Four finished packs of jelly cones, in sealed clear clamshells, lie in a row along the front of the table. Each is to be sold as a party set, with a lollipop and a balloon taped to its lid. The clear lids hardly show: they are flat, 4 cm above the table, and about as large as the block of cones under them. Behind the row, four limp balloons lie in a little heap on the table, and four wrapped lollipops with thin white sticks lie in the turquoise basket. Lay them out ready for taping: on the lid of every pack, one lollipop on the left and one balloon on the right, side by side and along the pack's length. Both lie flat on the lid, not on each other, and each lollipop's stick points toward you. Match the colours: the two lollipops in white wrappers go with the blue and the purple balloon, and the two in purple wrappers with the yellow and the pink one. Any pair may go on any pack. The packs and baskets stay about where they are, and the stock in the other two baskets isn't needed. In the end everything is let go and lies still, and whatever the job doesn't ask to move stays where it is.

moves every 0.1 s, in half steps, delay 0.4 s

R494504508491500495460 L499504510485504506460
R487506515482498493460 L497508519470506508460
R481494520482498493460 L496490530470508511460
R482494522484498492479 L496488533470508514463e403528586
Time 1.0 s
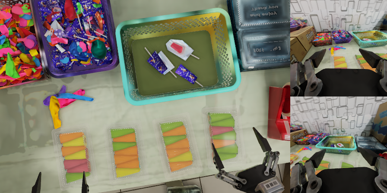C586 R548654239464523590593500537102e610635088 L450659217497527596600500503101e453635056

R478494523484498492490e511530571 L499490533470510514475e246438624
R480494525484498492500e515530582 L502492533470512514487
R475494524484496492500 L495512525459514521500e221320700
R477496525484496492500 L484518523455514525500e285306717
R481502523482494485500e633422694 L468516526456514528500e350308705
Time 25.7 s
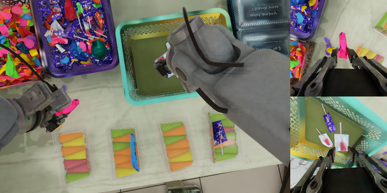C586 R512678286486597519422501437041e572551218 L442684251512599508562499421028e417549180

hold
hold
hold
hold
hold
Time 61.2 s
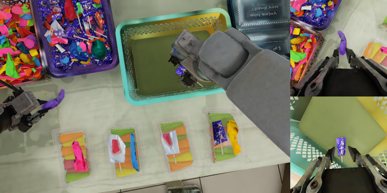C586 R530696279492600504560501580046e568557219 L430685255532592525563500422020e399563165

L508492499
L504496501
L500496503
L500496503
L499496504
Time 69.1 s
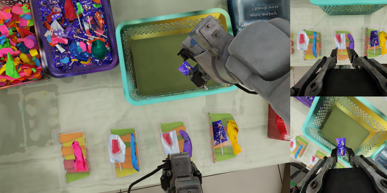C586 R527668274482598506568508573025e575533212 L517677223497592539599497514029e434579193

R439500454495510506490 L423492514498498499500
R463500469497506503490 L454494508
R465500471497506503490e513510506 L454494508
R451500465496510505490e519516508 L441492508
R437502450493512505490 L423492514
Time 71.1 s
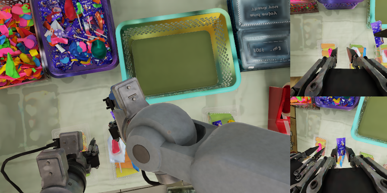C586 R482666243471596505587524542025e579550218 L460673232499594535599496514029e393571156

R436500455494512508490 L421492517
R459498468495506506490 L449492512
R463504469495506503490e488560498 L450492510
R452510467495510503490e478578498 L440492513498500499500
R435512453492510506490 L419492516
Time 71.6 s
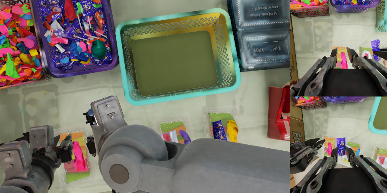C586 R469667235467594503589530533025e579568220 L445672235499594534599496514029e388569147

R461506472496506505490 L447494513
R467518480496508505490e485568490 L450494510
R457530480493510505490e477592484 L441492511498500499500
R449538465491510505490 L423492514e497480487
R466524482495508503490 L446492512e500476497
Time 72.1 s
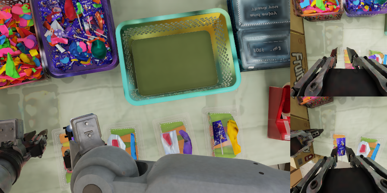C586 R457668226464593502590535525025e573581220 L431670238500594533599495514029e386568141

R478526492497506503490e485562480 L455494507
R480530499497506503490e489574475 L462494508497500500500
R480532486493504502490 L461494506
R487524494 L468494510
R490518499499502502490e491540482 L475496505
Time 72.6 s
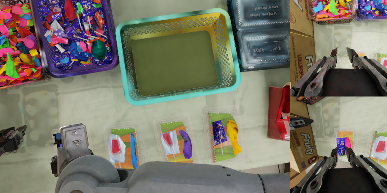C586 R448674222461592502591538518025e567594217 L418669240500595532599495515029e385565138

R496512499e497542482 L485496503
R495510493 L493496502
R493510499 Le507472511
R494514501 Le508464512
R494516501e493522489 L496496502
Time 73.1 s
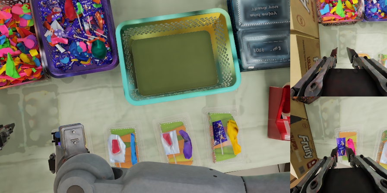C586 R445680222460592502591539515025e564605213 L411669241500595531599495515029e385563138

R496516499e493524486
R498508496
R500502500 Le505478507
Le505478507
hold
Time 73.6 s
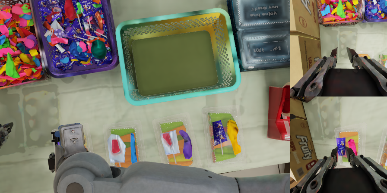C586 R443683222460591501591540514025e563610211 L410668242500595531599495515029e386559140

hold
hold
R501502498500500500514
R501502498500500500510
R500500500500500500507
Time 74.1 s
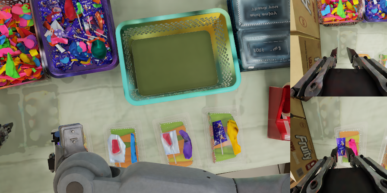C586 R443684221460591501591540514025e562611210 L410669242500595531599495515029e387557140

hold
hold
hold
hold
R506486499
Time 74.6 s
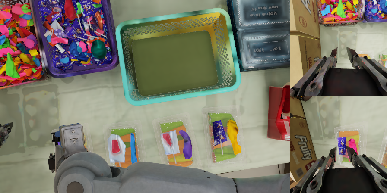C586 R443684221460591501591540514033e563611210 L410669242500595531599495515029e387557141

R511472499
R532462506505502497500
R551460511508504494500
R559466513511502493500
R564472514512502492500
R562478513512502492500
R562482513512502492500
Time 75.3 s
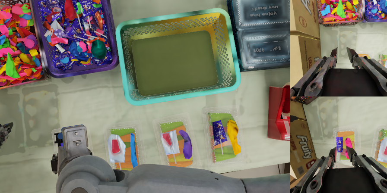C586 R448679222462592503592537514033e566609211 L410669242500595531599495515029e387557141

R567486514513502490500
R564488514513502490500
R562488513510502491500
R567486514510502491500e542454512
R565486515513502490500e541446513
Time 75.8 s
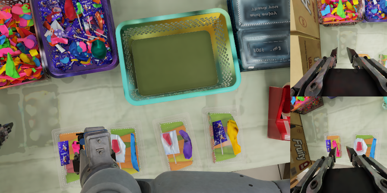C586 R465673226469594514595529514033e577604213 L410669242500595531599495515029e387557141

R562486516513500490500
R558490512510500491500
R551492511509500492500
R539492506507500495500e523452506
R525496505e512448510
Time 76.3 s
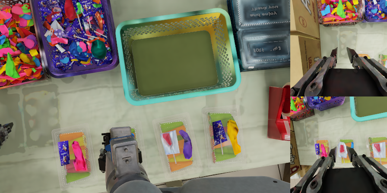C586 R481670231478594525597519514033e587596215 L410669242500595531599495515029e387557141

R522494508505500497500
R522496505505500497500
R520498504
R519498503503500497500e505466504
R517498504e502458507
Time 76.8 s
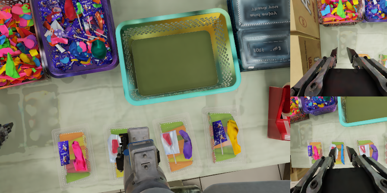C586 R491668233482593531598513515033e593588216 L410669242500595531599495515029e387557141

R516496506505500497500
R517498504
R513500500
R509500502e500482503
Re495482503
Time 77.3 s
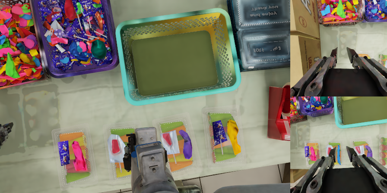C586 R495667234484593534598511515033e595582217 L410669242500595531599495515029e387557141

hold
hold
R497502497
R497502497
hold
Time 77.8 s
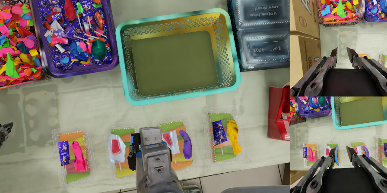C586 R498667235485592535598510515033e596579217 L410669242500595531599495515029e387557141

hold
hold
hold
hold
hold
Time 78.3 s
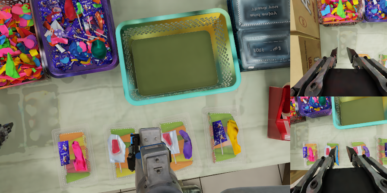C586 R497667235485592535598510515033e596579217 L410669242500595531599495515029e387557141

hold
hold
hold
hold
hold
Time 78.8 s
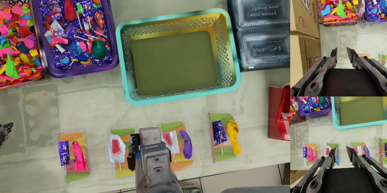C586 R497667235485593535598510515033e596579217 L410669242500595531599495515029e387557141

hold
hold
hold
hold
hold
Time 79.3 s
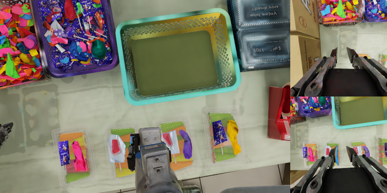C586 R497667235485593535598510515033e596579217 L410669242500595531599495515029e387557141

done
